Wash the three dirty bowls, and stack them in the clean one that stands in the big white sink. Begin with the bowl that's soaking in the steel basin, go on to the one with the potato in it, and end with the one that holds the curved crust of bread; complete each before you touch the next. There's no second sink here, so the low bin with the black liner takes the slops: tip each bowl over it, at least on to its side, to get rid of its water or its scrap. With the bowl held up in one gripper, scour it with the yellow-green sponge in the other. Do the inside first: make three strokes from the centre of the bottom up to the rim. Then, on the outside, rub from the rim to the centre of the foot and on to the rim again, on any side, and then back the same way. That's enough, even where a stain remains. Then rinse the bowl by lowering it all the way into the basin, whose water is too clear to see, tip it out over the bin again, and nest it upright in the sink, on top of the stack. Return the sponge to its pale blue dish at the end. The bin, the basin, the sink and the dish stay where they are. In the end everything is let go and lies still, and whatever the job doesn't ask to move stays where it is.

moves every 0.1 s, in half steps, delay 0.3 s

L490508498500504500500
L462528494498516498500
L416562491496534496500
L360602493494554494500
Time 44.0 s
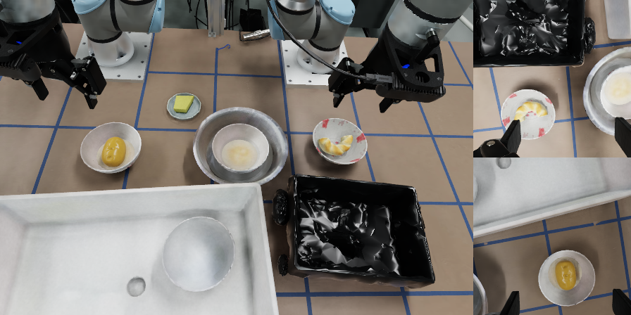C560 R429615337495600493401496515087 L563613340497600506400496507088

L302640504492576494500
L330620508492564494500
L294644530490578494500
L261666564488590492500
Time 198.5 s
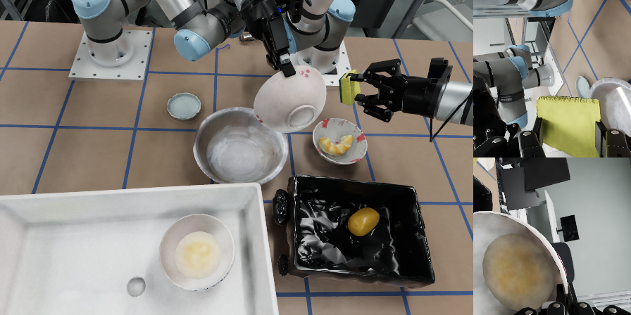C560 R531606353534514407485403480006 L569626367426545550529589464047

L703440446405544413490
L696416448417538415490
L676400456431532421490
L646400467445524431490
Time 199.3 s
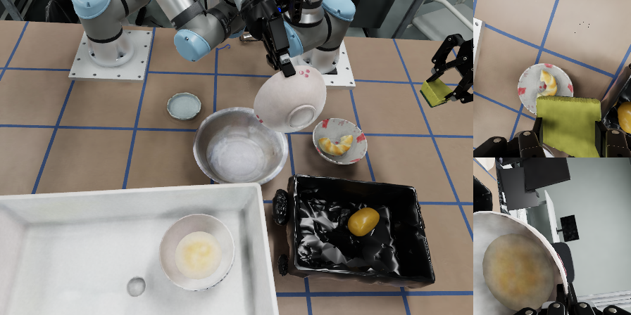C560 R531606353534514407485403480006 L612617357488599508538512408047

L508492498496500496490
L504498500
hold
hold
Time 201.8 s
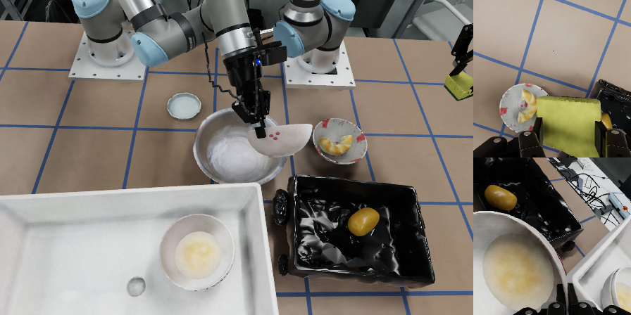C560 R521644342532567433440460431006 L619611356499600500536500407047

R421596565592578465494
R427582569588578469494
R433570571584578473494
R439556571578574477494
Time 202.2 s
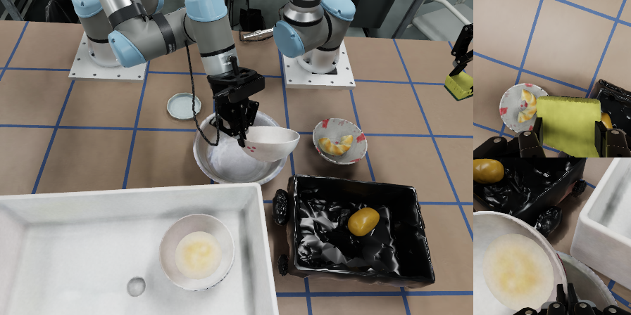C560 R511659346529584455417499444006 L619611356499600500536500407047

R447544569570570481494
R455534562562562485494
R463524554552554487494
R470518544542544492494
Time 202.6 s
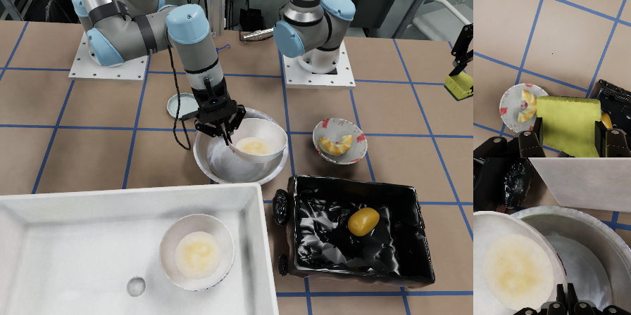C560 R503668354529593478406524477006 L619611356499600500536500407047

R480510532530532494494
R488506522520520496494
R494502514512512498494
R496500508506506498494
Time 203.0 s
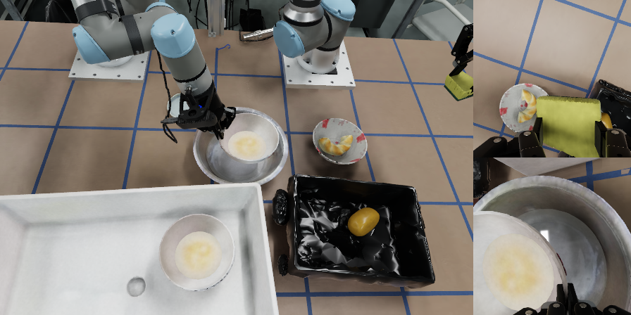C560 R498672361531595492405531506006 L619611356499600500536500407047

R498500504
hold
hold
hold
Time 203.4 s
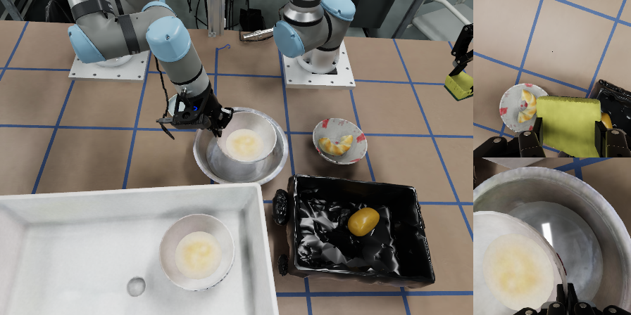C560 R497673363531595496406532514006 L619611356499600500536500407047

hold
R500510502
R500522502
R500534500
R500544500
R500538500
R500540500
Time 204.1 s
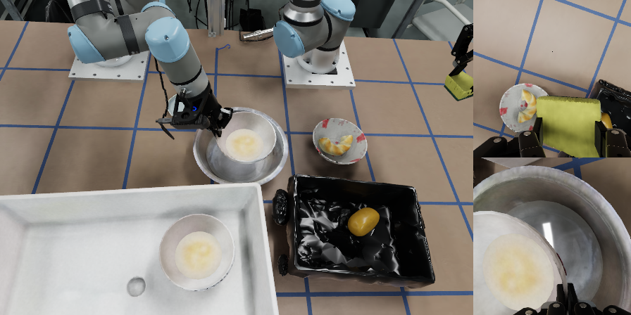C560 R497674363532595496406532515006 L619611356499600500536500407047

R500542500
R500546500
R500550500
R500542502
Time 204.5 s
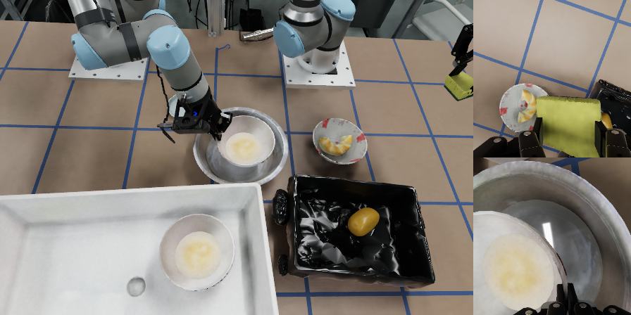C560 R497678363532595496406532515006 L619611356499600500536500407047

R500538502
R500534502
R500526500
R500522500
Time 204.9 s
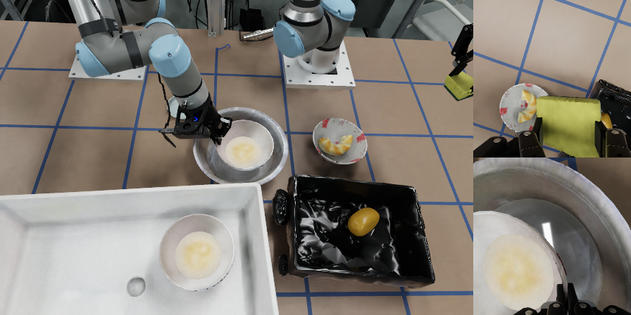C560 R497683363532595496406532515006 L619611356499600500536500407047

R500516500
R500510500
R500496500
R500480500
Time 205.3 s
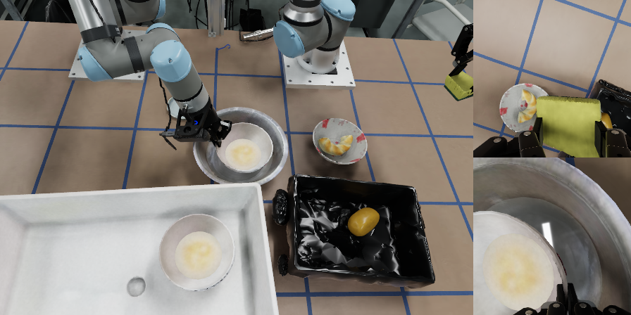C560 R497687363532595496406532515006 L619611356499600500536500407047

R500468500
R500456500
R500452498
R500450498
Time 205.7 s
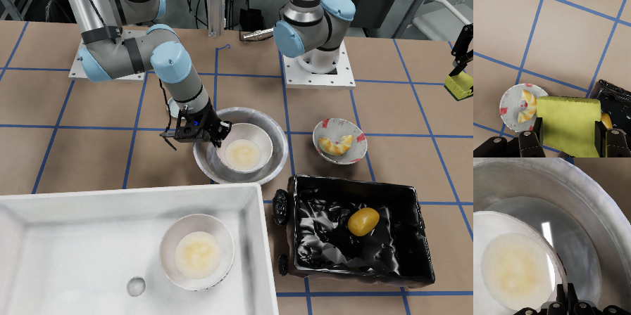C560 R496687363532595497406532515006 L619611356499600500536500407047

R500454498
R502452498
R502452498
R502450498
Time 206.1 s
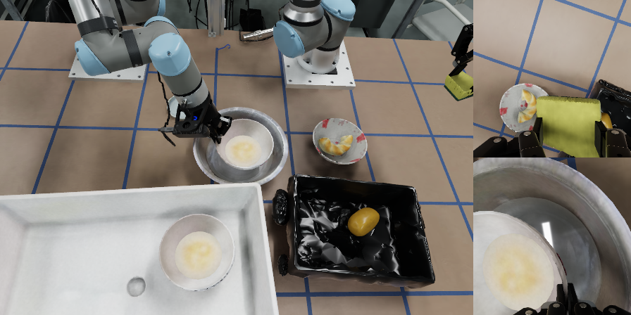C560 R496681363532595497406532515006 L619611356499600500536500407047

R502448498
R502448498
R502448498
R502452498
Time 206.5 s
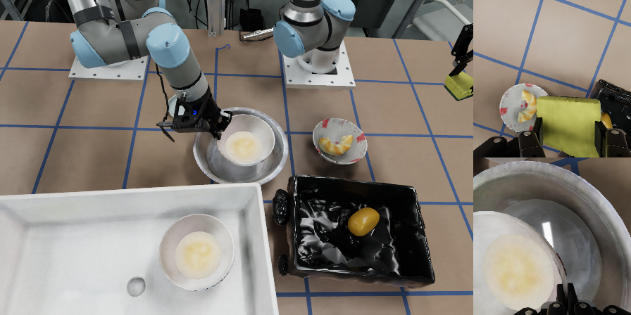C560 R496676363532595497406532515006 L619611356499600500536500407047

R502452500
R502452500
R502450500
R502448500
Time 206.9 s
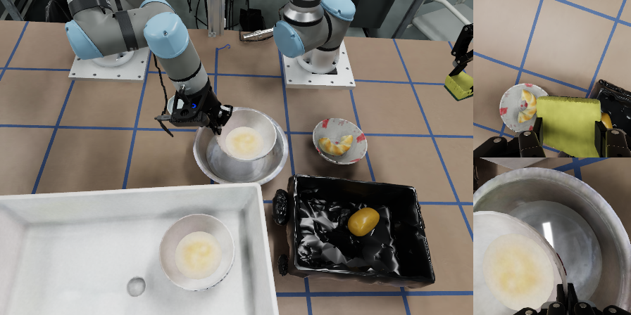C560 R496670363532595497406532515006 L619611356499600500536500407047

R500448500
R500448498
R500452498
R502464498
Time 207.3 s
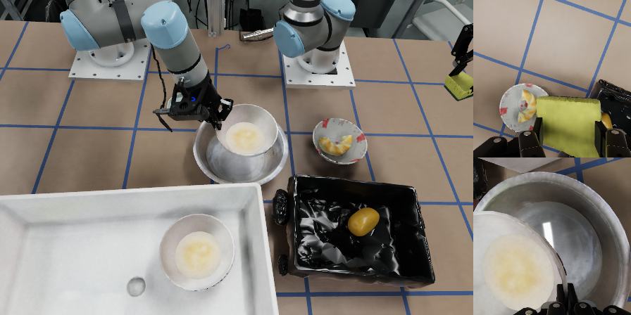C560 R496664363532595497406532515006 L619611356499600500536500407047

R502476498
R502486498
R502492500
R502494500
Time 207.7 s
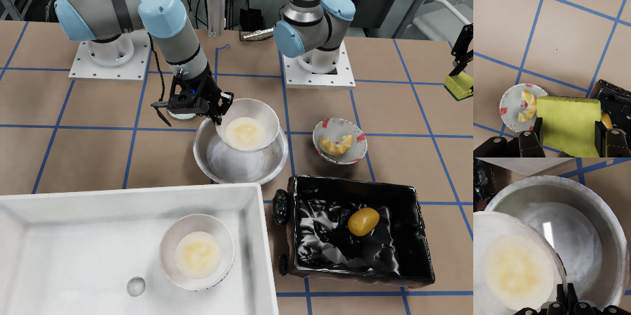C560 R496659363532595497406532515006 L619611356499600500536500407047

R500496500
hold
hold
hold
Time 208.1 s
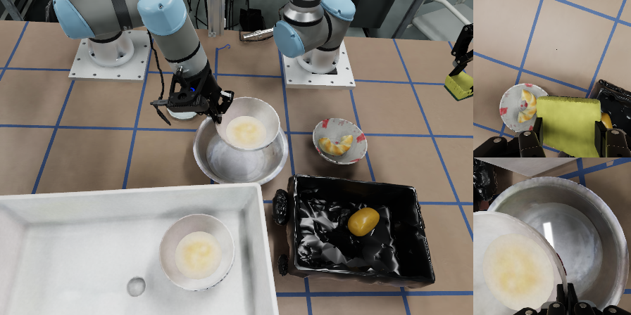C560 R496658363532595497406532515006 L619611356499600500536500407047

R504498494
R514492482
R528482460500498500494
R547474436
R567464411500496502494
R587458389
R605454373500496502494
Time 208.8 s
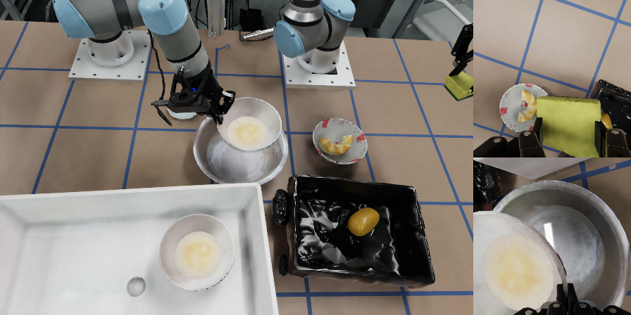C560 R498656361532595497406532514006 L619611356499600500536500407047

R621452359500494500494
R633454353
R645460351500494500494
R653466355
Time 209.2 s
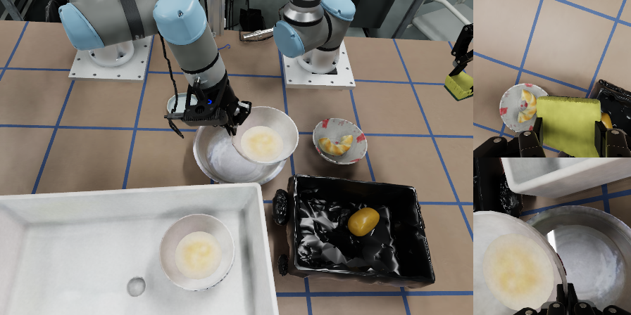C560 R507651348532595497406532513006 L619611356499600500536500407047

R657476362502494500494
R657484372502494500494
R653494387502494500494
R647504403
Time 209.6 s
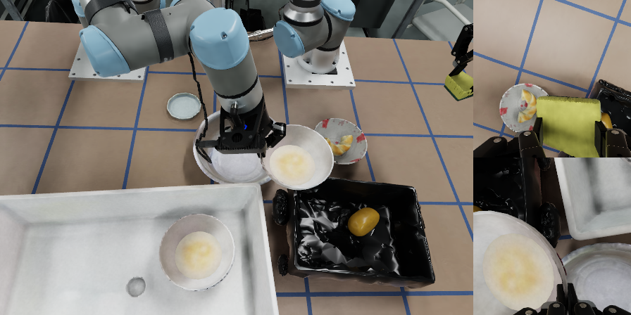C560 R524645330532595497406532511006 L619611356499600500536500407047

R637510419500494500494
R625516435
R612520449
R594522461500496502494
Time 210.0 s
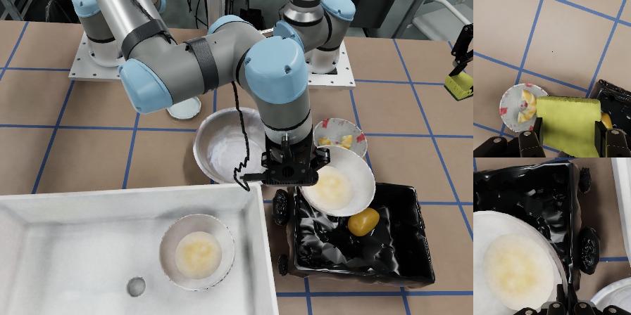C560 R542644316532595499406532509006 L619611356499600500536500407047

R576522473
R554518481
R536514490
R520510496
